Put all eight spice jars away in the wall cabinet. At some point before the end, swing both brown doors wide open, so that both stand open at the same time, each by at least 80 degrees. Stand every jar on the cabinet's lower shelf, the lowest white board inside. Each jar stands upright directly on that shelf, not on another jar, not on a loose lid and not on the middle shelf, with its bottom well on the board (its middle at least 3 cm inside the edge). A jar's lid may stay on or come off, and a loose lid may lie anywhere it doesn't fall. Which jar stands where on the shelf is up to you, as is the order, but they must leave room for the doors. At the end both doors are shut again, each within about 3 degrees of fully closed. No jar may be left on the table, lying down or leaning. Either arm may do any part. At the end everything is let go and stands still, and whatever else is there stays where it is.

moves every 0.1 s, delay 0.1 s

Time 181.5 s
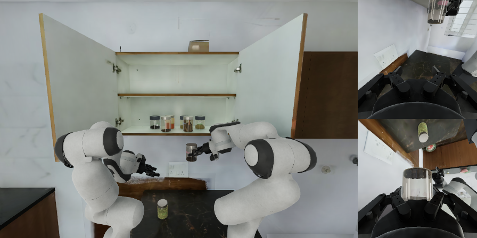C507 R520589497416541537460499409078e581547358 L462636497583544535539499408085e422538380

R525412466500513498490 L484562512500506498500
R529412474499516497490 L482564511501505498500
R532414480498518497490 L481564510502505498500
R537424493498520497490 L479566510503504498500
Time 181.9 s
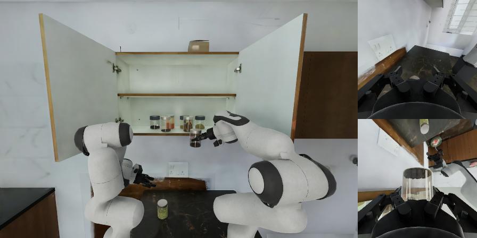C507 R528557491424539551444500417078e575556343 L455659496584544532536499407085e424539405

R540435504498521497490 L477566510504503498500
R546454523497523497490 L477567511504502498500
R551469538496525497490 L478567512505502498500
R552486560496526497490 L484562513505502498500
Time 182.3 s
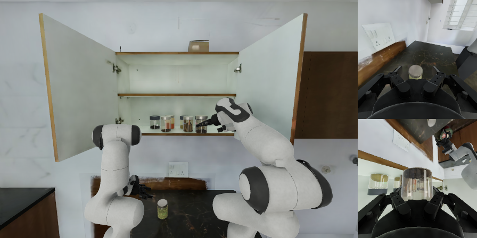C507 R538540494434539565430500429078e569556343 L449677496584543533536501407085e426545425

R550497577496526497490 L489557513504502498500
R537506580496522498490 L496548514504502497500
R525510577496517498490 L502539515504502497500
R512510564496512498490 L505529515504502497500
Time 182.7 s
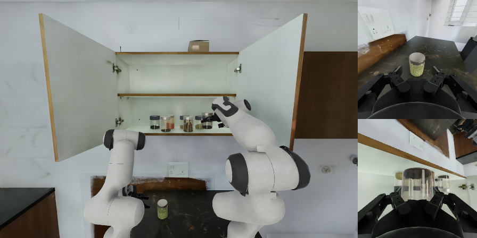C507 R549541515451540577416500446078e563549354 L446695496584543533536502407085e427556443

R504507551498508499490 L506522515504502497500
R501506536499506499490 L506513514503502497500
R500505525500504500490 L505507514503501497500
R501505515500504500490 L503501513503501497500
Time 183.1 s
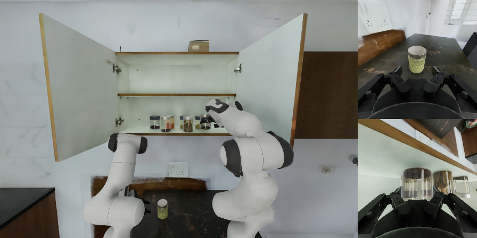C507 R549545529456543579413500451078e563543365 L448703497584543533535502406085e428562450

R502505508 L502496512504501497500
R502504504 L501494511504501497500
R503504501 L501493511504501497500
R504504500 L501493511504501497500
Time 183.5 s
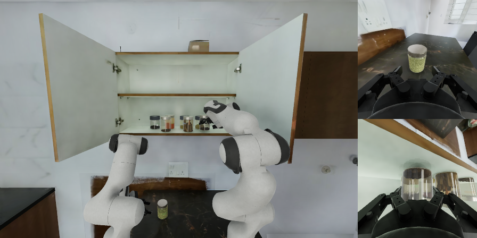C507 R548547531456543579412500452078e563542368 L448703498584543533535503406085e428564452

R504504499 L501493510503501497500
R504505498 L501495509503501498500
R504504498 L501497505
R504503498
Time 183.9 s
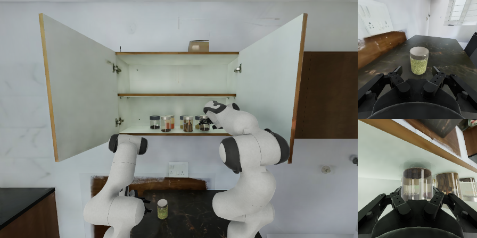C507 R548548531457543579412499452078e563542368 L448701500585540534535505406085e427564452

R504502498
R503502497
R503501497
R501501497
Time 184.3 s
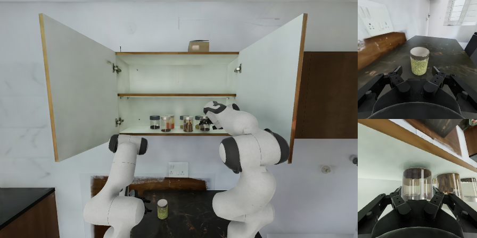C507 R549548532458543580412499453078e563542368 L449702500585540533534505406085e427564452

R501500496
R500499496
R500499496
R500499496
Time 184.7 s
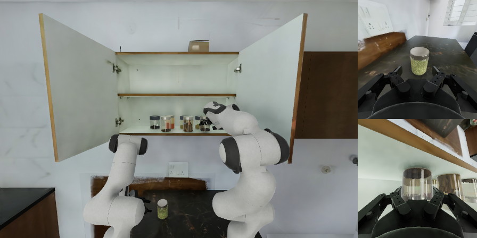C507 R549549532458543580412500453078e563542368 L449702500585540533534505406085e427564452

R500499496
R500499497
R500500498
hold
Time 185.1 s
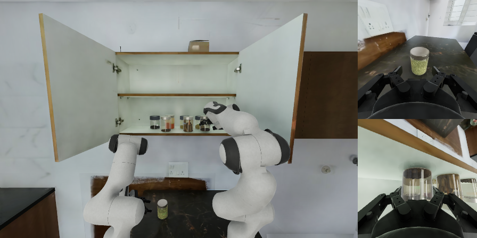C507 R549548531458542580412501453078e563542367 L449702500585540533534505406085e427564452

hold
hold
hold
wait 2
R500499501500499500514 L504504500
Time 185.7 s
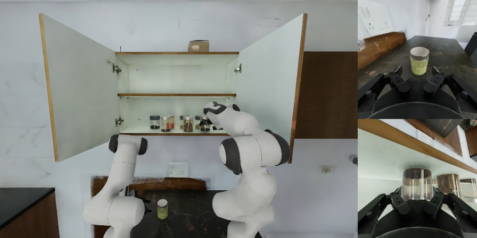C507 R549548531458542580412500453078e563542367 L449702500585540533534505406085e427564452

R500499501500499500507 L509509500
R500499501500499500507 L521519503
L531529506
R500499498 L539535511
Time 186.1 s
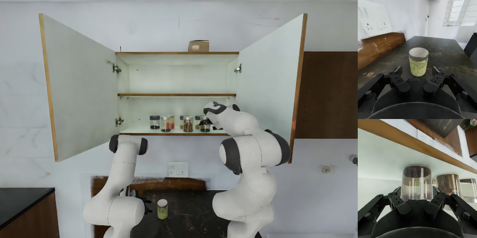C507 R549548531458542580412501453085e563542367 L453703500586539533534505406085e429566454

R500499495 L543539514
R501499488 L541535516
R503499482 L539530517
R508499472 L532523517
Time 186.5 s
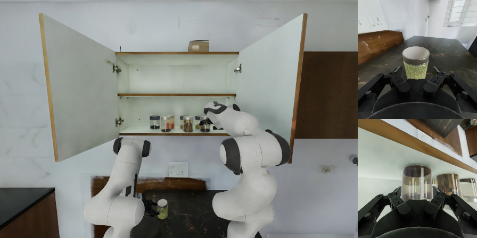C507 R549547530458542580412501453085e563543365 L465710503587538533533504406085e432570457

R513500464 L526518516499499503500
R520498452 L519514513499498503500
R525496443498501499500 L514512511499498502500
R527491431497502497500 L509510508499498502500
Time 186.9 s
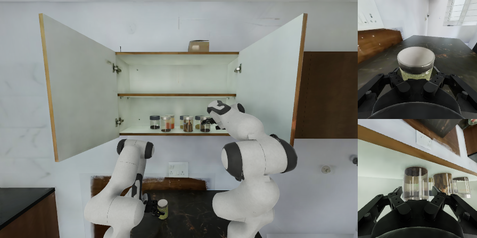C507 R553544521456540580412499452085e562547357 L472712506587538532533505406085e435573459

R527489423496503495500 L505510506498498502500
R525486417494505494500 L503511506498498503500
R522485415494506494500 L503511506498498503500
R521486415493507495500 L503509505498498502466
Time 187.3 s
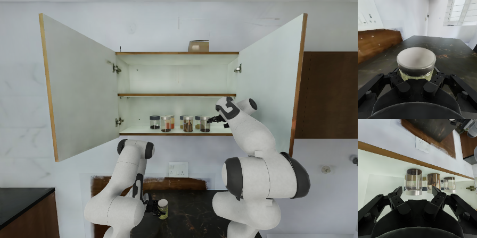C507 R561536496457542580413503451085e558559342 L473712506587538533533505406085e436573459

R521487417493508495500 L503508505498498502466
R522489419493508496500 L503497504498499502467
R522487421494508496500 L503487503498499502473
R522486421494508496500 L502464502497499502473
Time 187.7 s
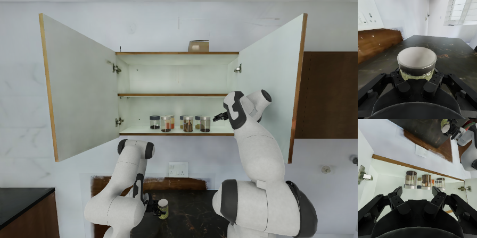C507 R565530472460545580412506453085e553571332 L473712507586539533533506406078e436571457

R523485422494508497500 L502440501497500502473
R523486422494507498500e498529483 L501413496496500501490
R524487422495507499500e501526485 L500393490495502501490
R524488422496506500500 L498383483495502501490
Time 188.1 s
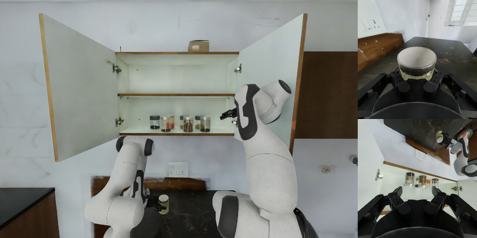C507 R569524451462546580412507454085e551580327 L474698510586540531533504406078e436562448

R523489421496505501500 L498380479496502501490
R524491421497504502500 L499383476497500501490
R525492421498503503500 L500387473497500501490
R527493421499502504500 L500391471497499500490
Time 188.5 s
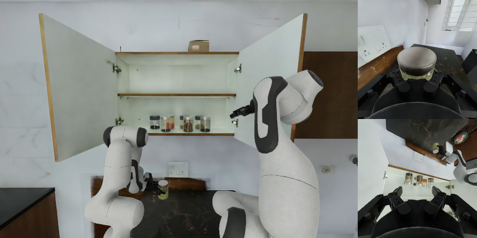C507 R576518425460543581413508452085e554587322 L473661508586542529531502405078e431543418

R529494422499501505500 L500393471497498500490
R533495423500500506500e521512491 L498395470498496500490
R536496425501498507500e524509493 L496396469499495500490
R543497429502497509500 L494397467499494501490
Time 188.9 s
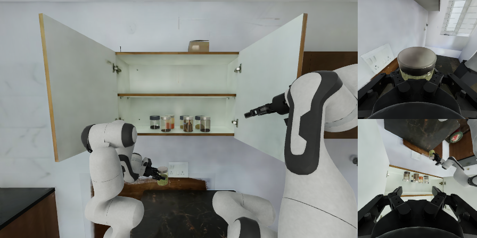C507 R583516404454537581415507448085e559592320 L473635504586541530533500406078e426538391

R548497433503495509500 L492399466500493501490
R556498444505492510500 L488400466500491501490
R562498452506490511500e548498499 L484403467500490501490
R570499467507488512500e554494502 L482405468500488501490
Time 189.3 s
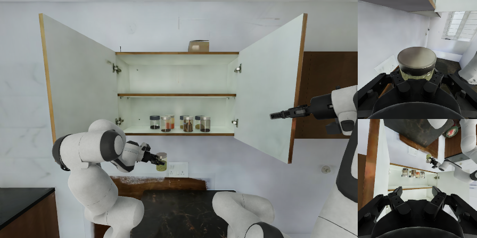C507 R601514384442522579420503440085e571595318 L470601497583541537540500408078e424544361

R574499478508486512500 L481406470499488501490
R576498496507485512500 L480405473499487501490
R576497509506485511500 L479404477499487500490
R569496525504485510500 L476404483499485500490
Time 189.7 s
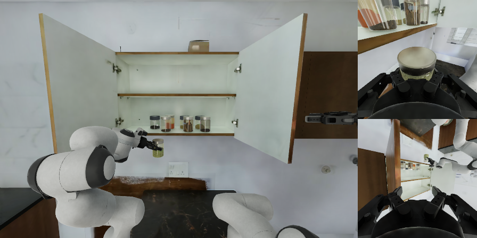C507 R621515380429505570430502429085e587597320 L466576492579541546550501414078e426551345

R562496536503486509500 L474406489498484501490
R550495549501487507500e548475527 L469417500497482501490
R541493558500489507500e541473529 L466426510497480501490
R528492567497492505500 L461446527497478501490
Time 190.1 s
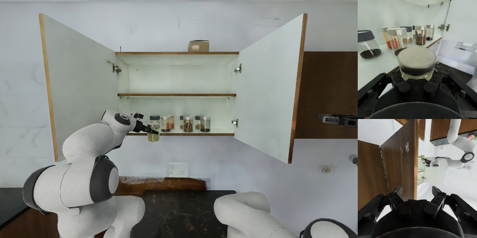C507 R639516394416491554446502416085e607595327 L456546491568540561566501425078e433554341

R518492573496493504500 L457461541497477501490
R505493569495495503500 L457480563496476501490
R497494563494496502500 L458492579496476501490
R488497550494498501500 L471501583496480501490
